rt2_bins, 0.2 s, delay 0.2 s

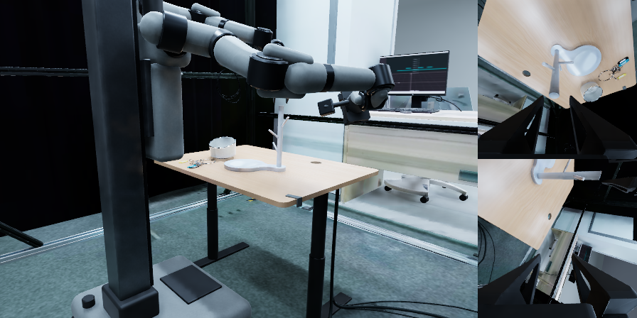R 434 -389 238, 60 67 -44, 18 42 89, 54. L 441 -109 278, 17 20 -97, -77 64 0, 43. Camera -503 -929 316, 65 73 -21, 75 -67 0

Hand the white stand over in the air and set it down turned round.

0 128 128 128 128 128 128 99 128 130 120 128 129 128 149
